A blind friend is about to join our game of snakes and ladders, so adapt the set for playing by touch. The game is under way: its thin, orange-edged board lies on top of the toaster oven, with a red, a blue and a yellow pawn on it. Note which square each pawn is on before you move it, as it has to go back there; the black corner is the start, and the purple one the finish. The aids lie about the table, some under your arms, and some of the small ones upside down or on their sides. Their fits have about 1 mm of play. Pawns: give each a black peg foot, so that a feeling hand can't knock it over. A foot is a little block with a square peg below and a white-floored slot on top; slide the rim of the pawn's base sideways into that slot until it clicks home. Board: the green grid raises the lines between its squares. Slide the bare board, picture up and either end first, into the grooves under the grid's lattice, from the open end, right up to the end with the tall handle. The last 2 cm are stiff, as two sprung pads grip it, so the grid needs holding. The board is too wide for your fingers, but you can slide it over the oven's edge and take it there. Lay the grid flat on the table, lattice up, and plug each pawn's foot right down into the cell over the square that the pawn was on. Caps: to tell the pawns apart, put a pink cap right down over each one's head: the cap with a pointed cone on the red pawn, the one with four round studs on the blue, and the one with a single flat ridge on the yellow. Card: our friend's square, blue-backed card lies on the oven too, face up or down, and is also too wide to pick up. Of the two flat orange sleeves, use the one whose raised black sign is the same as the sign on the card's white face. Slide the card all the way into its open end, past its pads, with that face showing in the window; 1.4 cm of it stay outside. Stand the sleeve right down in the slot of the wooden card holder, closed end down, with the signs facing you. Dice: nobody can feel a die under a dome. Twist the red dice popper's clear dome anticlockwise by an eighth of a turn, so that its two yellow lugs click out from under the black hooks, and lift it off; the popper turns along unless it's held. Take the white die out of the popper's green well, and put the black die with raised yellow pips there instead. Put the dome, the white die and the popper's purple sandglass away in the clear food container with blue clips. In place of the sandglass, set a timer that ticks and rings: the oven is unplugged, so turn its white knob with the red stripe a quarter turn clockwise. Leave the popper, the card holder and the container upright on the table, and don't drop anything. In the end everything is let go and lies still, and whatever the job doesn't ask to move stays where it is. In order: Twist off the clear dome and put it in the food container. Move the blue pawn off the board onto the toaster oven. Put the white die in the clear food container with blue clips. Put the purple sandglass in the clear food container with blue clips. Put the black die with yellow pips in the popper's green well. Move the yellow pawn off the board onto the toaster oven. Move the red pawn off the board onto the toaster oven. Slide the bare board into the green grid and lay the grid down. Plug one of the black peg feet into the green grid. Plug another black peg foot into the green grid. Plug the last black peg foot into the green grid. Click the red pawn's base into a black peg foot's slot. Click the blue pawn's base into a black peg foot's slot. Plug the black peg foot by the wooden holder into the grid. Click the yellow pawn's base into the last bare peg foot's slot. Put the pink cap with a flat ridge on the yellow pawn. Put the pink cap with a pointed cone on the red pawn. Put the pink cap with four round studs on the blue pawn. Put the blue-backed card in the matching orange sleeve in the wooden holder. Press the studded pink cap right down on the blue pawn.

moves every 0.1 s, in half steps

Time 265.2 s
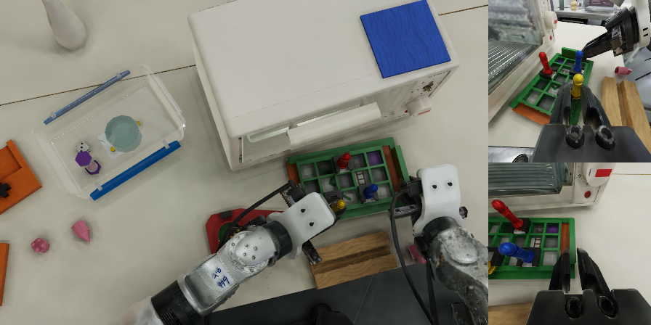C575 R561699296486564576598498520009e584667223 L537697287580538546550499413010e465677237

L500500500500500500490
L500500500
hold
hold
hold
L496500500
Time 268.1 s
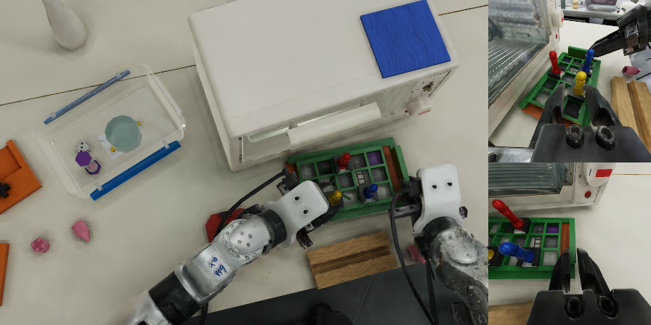C575 R561699296486564576598498521009e584667223 L535698291580539546550499414027e465676239

L503496501
L503496501
L502496499
L502496499
L502496499
hold
R502500499500500500518 L484482490
R502500499500500500518 L466466480
R503498501500500500514 L447460472500506509500
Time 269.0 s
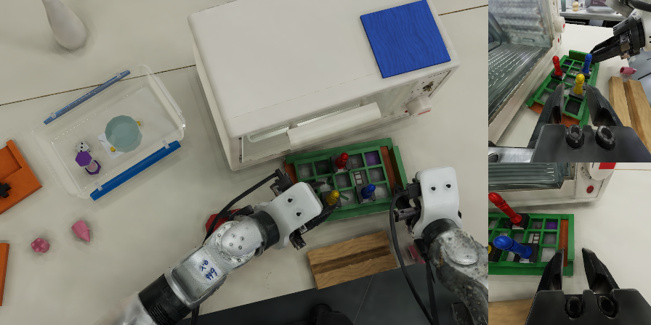C575 R561700295485565574598498521024e585666222 L531694289580538547550501413028e461674238

R503492507 L442462466499514516500
R503468501 L437476470501522526500
R505444496 L440486475505526529500
R509418500509502496500 L438498481505526533500
R513412505514502491500 L437502483505526535500
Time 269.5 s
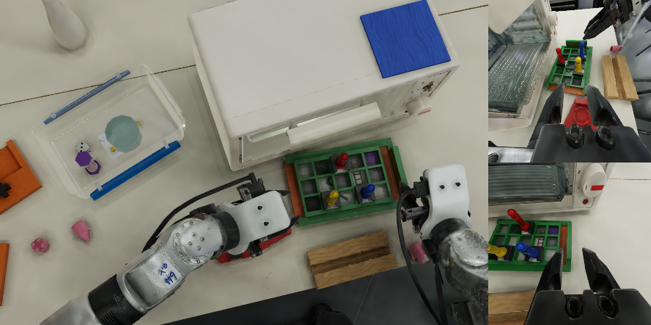C575 R562691294486565575598497521025e586663222 L517690284577553535534513407028e449665239

R525416521525500482500 L434506487506524537500
R536424534533500476500 L433508490508524536500
R539428541539498470500 L434506491508524536505
R539428541541496470500 L433506494509524538505
R530428536540492468500 L431506495509522538500
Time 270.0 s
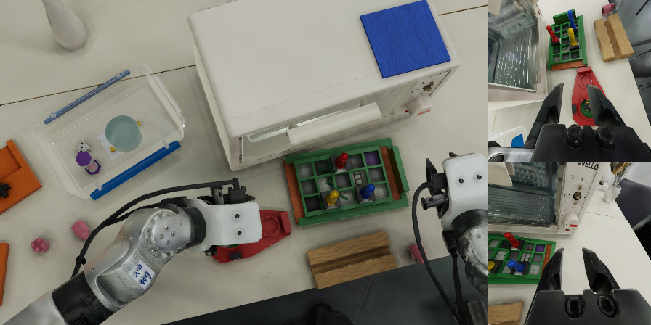C575 R568678299493550586595476521025e589659222 L503690282566570525510525404032e442654238

R525426535540490468500 L429508496509522538500
R516426530540488468500 L429508496509522538500
R513426527540486468500 L430508498509522538500
R504428522537482467505 L427508499510520540500
R498428519537480465505 L425506500510520540500
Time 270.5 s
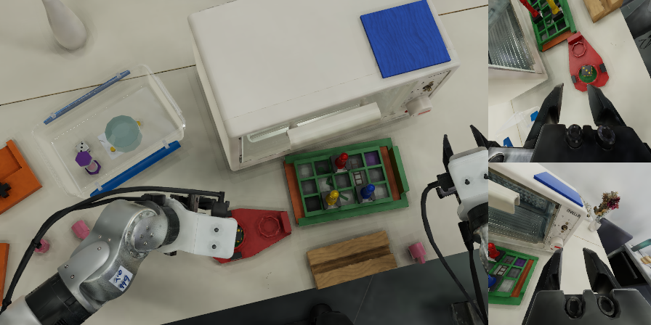C575 R569666304491529595584450523028e590655221 L489691280549585519483531406032e439647236

R493434512535480466500 L425506500510520540500
R489438510533480467500 L423506501510518540500e491488485
R483442506530478466500 L423506501510518540505e491490485
R478444504530476466500 L422504504510518540505
R473450499529476464500 L420502504510520540500
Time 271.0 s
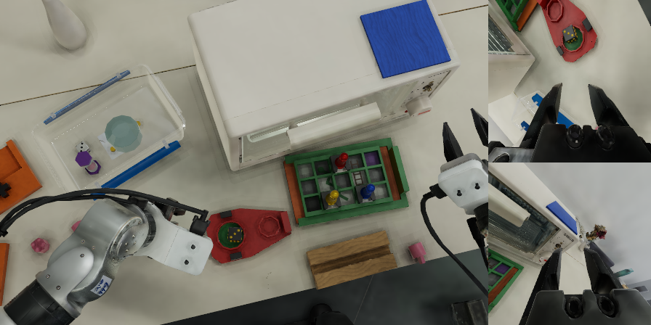C575 R565657305479514597565428524030e591652221 L475692278527594518458529414036e437643233

R470454497528474465500 L421502502508520540500
R465462492525474464500 L419504501508520540500
R464468490523472465500 L420504498508518540500
R463474487522472463500 L417504497507518539500
R462480485522472463500 L417504497507518539500
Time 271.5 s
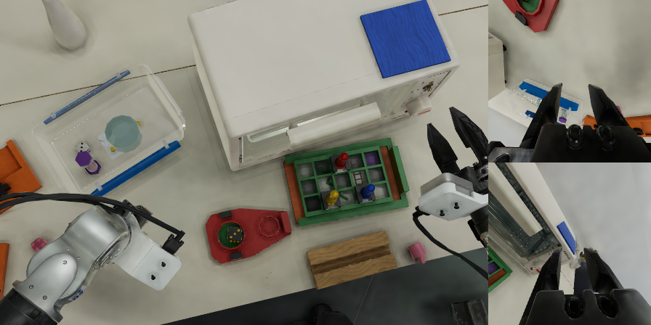C575 R558652303462507592540411523030e592649221 L460693277503598521437518425036e435640229

R461486483520472462500 L415506498508520540500
R461490483518472463500 L413506499506520541500
R462498480516472464505 L411514498506518541500
R463502478516472464505 L407522495505518539500
R467508476513472463500 L432518497504508527500
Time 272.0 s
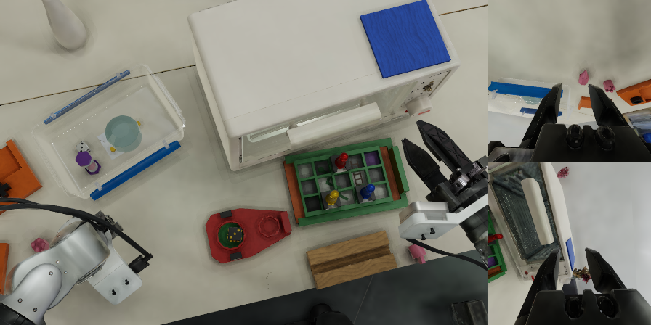C575 R549652298445511583511403520034e592646221 L444695277481594527422502438036e434638226

R467512476513472461500 L459510497502502514500
R470518474513474461500 L480502500502496504500
R472522473512474459500e500496504 L484500499
R476526472510474460500 L484500499499494503500
R476528472508472461500 L484500499499494503500
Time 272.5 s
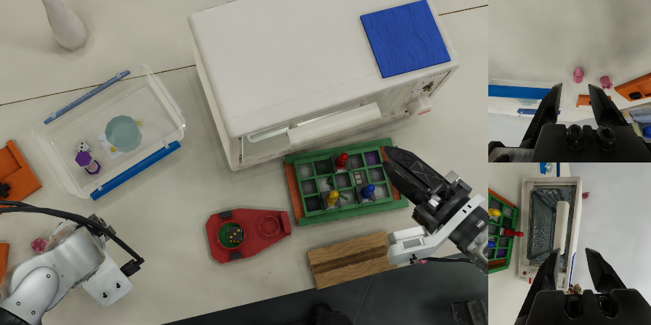C575 R543658292434524572479403513034e593644222 L442696277478594528421500439036e433638225

R482536471507474459500 L487500500
R485538472507474459500 L493500499
R491540471507474459500
R493540470505474460500
R499544470505476458500
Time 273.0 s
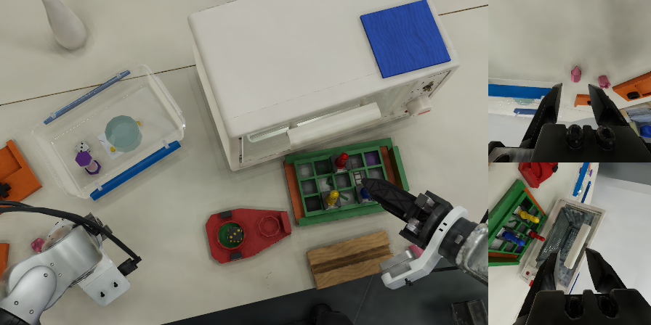C575 R540667285431542559450414504034e593641223 L441696277477594527421499438036e433638225

R502546472505476458500
R509546472505476458500
R514548473503478459500
R520548473502478457500
R524546475502478457500
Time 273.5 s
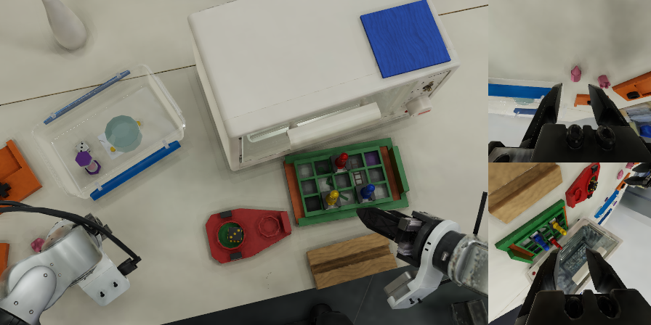C575 R542677279438562548426433492034e593639224 L441696277477594527422499438036e433638225

R528546476502480457500
R534546477504480456500
R538544478503480454500
R543544480503480454500
R547540482501482455500
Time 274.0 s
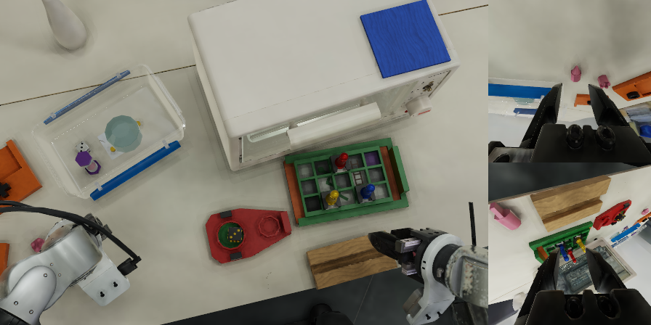C575 R549687274454579540411459480034e593637224 L441696277477594527422499438036e433638225

R551538482501482455500
R552534484502484457500
R549526488502486462500
R543520493503490468500
R537516494501492473500
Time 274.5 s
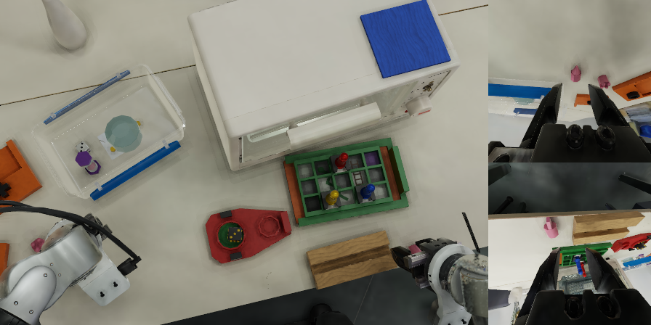C575 R558693270473589537406484470034e593636224 L441696277477594527422499438036e433638225

R531512494501494479500
R526510494500494482500
R522508496500496487500
R522506499500496487500
R522506499500498487500
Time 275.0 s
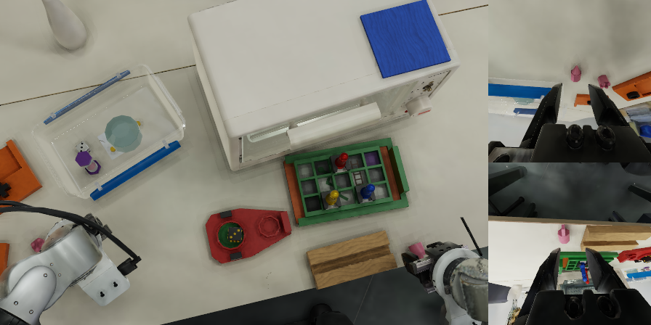C575 R562695269481592536406494467034e593635224 L441696277477593527422499438036e433638225

R522506499500498487500
R517504499500498491500
R511504499
R506502499
R504500500
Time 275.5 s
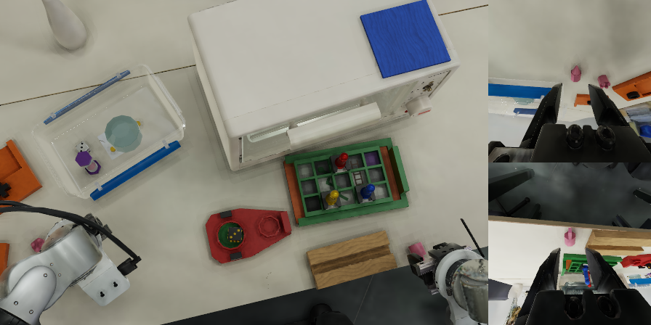C575 R564695269485592536406498465034e592635224 L441696277477593527422499438036e433638225

R504500500
R504502500
R505500502
R505500502
hold
hold
